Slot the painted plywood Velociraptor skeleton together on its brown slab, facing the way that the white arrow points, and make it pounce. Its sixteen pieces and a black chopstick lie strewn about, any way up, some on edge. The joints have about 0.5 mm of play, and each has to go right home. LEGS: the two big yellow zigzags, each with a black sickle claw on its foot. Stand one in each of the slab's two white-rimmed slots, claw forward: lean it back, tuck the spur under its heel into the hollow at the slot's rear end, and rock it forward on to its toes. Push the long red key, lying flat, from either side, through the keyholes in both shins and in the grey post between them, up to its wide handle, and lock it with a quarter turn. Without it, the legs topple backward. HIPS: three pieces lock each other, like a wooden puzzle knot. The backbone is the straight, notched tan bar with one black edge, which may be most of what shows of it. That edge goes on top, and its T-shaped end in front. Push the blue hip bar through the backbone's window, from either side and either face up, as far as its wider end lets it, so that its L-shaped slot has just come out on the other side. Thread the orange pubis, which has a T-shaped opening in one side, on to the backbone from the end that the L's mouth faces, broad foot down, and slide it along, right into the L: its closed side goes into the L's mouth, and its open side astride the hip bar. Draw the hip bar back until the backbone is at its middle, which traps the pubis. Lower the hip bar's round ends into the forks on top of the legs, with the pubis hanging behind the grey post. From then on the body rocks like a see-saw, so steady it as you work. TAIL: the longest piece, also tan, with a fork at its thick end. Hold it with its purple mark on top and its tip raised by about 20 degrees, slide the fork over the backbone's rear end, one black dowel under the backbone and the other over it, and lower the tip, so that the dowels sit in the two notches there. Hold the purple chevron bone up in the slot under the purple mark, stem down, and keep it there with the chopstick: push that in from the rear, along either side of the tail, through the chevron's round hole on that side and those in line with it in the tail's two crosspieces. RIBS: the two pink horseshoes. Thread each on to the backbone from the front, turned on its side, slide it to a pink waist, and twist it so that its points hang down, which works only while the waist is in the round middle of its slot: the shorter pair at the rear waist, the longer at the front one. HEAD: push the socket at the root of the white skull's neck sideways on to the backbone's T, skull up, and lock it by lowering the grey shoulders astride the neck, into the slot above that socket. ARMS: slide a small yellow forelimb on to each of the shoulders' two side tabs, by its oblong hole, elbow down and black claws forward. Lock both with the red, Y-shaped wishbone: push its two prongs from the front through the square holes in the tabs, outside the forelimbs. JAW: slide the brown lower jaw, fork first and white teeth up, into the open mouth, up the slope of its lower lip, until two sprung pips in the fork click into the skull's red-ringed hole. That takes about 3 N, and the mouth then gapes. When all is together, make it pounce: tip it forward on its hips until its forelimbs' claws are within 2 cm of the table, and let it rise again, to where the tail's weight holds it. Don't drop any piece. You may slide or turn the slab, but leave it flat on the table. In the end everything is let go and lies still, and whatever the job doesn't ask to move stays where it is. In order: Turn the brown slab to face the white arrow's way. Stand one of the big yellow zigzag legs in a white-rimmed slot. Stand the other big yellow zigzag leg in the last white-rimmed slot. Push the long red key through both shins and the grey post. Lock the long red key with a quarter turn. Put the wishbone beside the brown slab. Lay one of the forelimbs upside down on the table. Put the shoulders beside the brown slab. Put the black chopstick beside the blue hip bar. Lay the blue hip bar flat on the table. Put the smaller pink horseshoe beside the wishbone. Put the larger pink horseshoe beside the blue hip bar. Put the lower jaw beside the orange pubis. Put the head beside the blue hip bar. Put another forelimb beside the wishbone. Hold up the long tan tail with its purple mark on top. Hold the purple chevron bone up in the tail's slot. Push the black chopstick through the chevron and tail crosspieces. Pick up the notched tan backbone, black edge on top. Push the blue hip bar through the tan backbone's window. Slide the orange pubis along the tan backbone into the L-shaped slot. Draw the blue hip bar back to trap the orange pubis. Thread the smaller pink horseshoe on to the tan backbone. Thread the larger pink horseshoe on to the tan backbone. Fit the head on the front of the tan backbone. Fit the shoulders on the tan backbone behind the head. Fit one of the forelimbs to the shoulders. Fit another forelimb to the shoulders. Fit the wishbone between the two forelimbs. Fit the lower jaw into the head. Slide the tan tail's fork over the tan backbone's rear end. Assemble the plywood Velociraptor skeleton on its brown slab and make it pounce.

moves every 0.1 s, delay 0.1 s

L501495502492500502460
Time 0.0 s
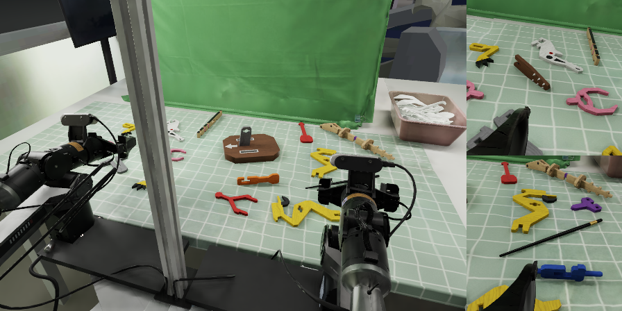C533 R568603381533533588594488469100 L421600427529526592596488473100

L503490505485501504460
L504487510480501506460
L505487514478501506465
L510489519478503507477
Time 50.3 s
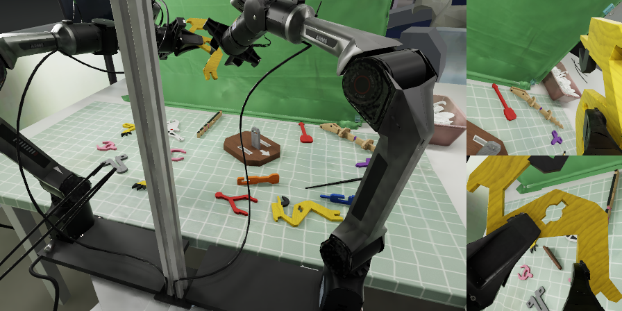C533 R492549440461552576580559501035 L479541452583513555548433444008

R514489489502501499492 L479498525493489494492
R520489496505503496500 L475497528492487493492
R525491502508504493500 L471497530492486493492
R524494505508504493500 L473497527493487494492
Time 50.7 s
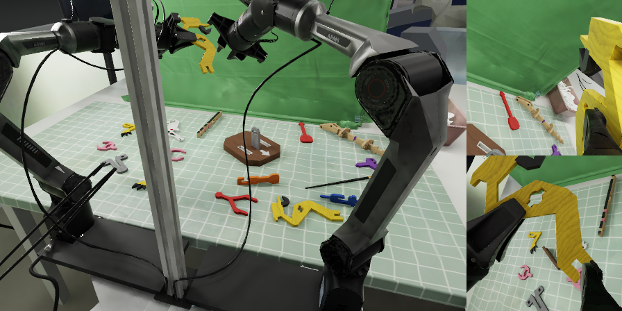C533 R495546436462550578582558502024 L473541460577513562549425455008

R531490507512506492500 L472498526492487493492
R537485507515506490500 L470500525491487493492
R532485507513505492500 L474500521493489494492
R532484505514505491500 L492507502493498497492
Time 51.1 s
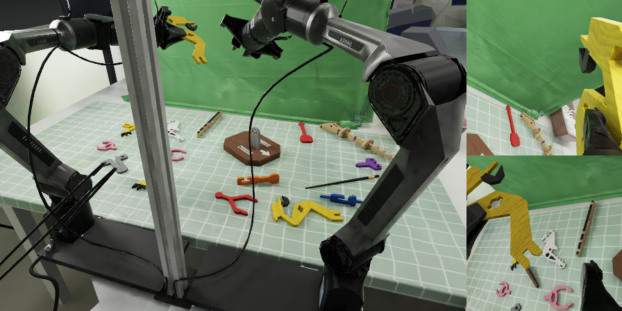C533 R505543437471545585587549504024 L464540468569513571547417470008

R532485502514505490500 L509513484493506500492
R531485502514504490500 L516516476492509501492
R529484500513504490500 L520519468493512503492
R527485499513503490500 L522518463494514503492
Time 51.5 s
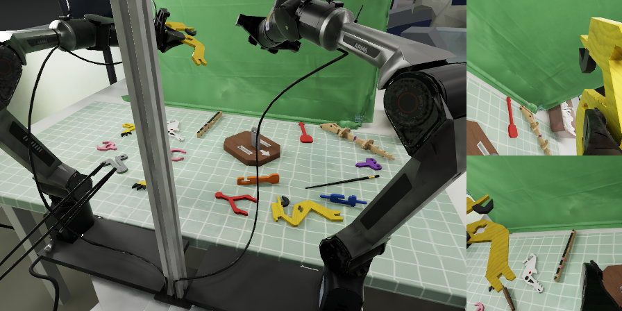C533 R515539437479536591592539505024 L466543466571518568545414476008

R528485497514503489500 L523517460496515504492
R527485495514503488500 L522517458496516504492
R525485494513503488500 L521517457497516505492
R523486493513502488500 L519517458497515505492
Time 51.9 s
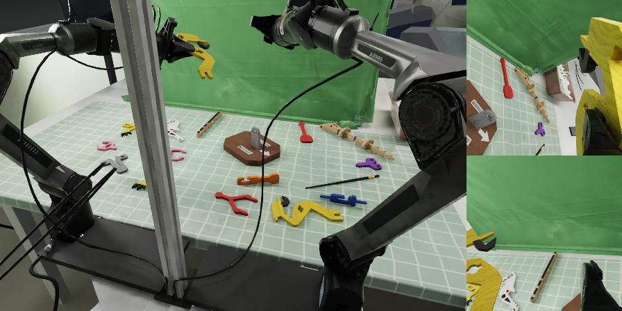C533 R524535435486525596596526507024 L473548453581524554543414473008

R521488491512501488500 L517518457497515505492
R519490489512501487500 L515518456497515505492
R518490489511500487500 L513518456497515505492
R515493488510500486500 L511518455497516505492
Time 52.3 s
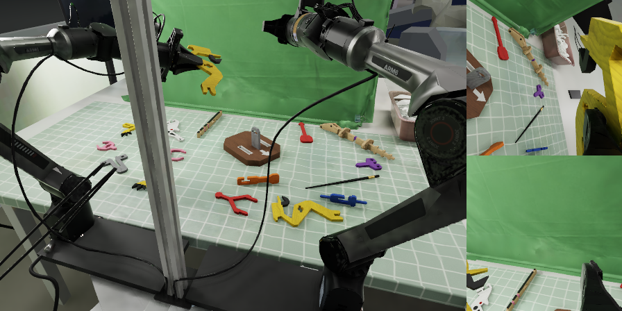C533 R532532432491515598599511508024 L479553440587530539543415469008

R513495486509499485500 L509518455497516506492
R511497486509498485500 L507518455497515506492
R509499485508498485500 L505518455497515506492
R506502485507497484500 L503519454497515506492
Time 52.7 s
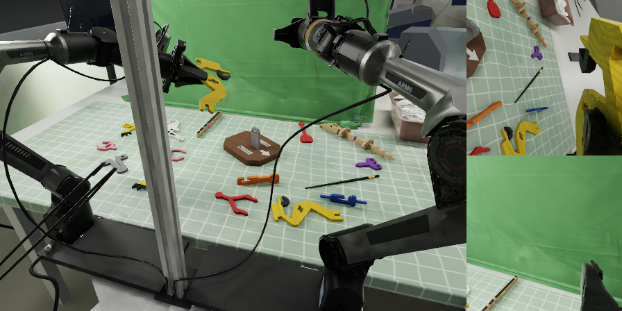C533 R537530427492507599600495509024 L483559427591536522542416465008

R505503485507497483500 L501518455497515505492
R505505485506497483500 L499517454496515506492
R503505484506498483500 L497516454496515506492
R503506484506498483500 L496515453495514506492
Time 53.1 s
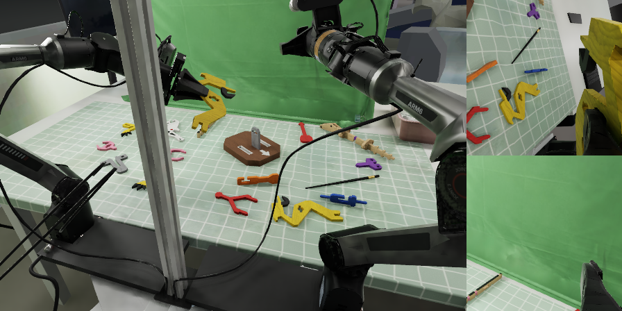C533 R539532421490502599597477510024 L484563413591542506540417461008

R502508482507498481500 L496506454491511505492
R501510480508497479500 L496497454488508504492
R499508486506497485500 L496494467490504503492
R497509486506497484500 L499480486490497498492
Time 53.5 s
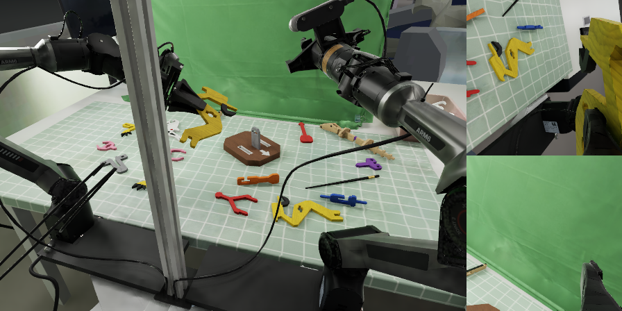C533 R540534415487497599590457511024 L484565398588546490540415466008

R496510485507498483500 L503468502490490495492
R497508488506499487500 L503472506492491495492
R495509488507498486500 L503468508492489493492
R493510486508497484500 L503464511491488492492
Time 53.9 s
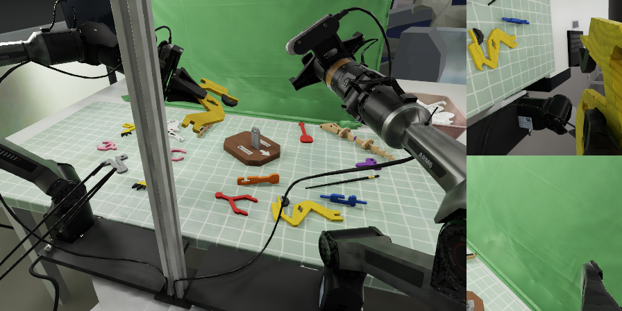C533 R539536410483493598580441510024 L485557397590542491540411479008

R494509489506497487500 L502469510493489493492
R490510488506496486500 L502465509492489492492
R486512486506494484500 L501462509491488491492
R488510490505495487500 L500469508493491492492
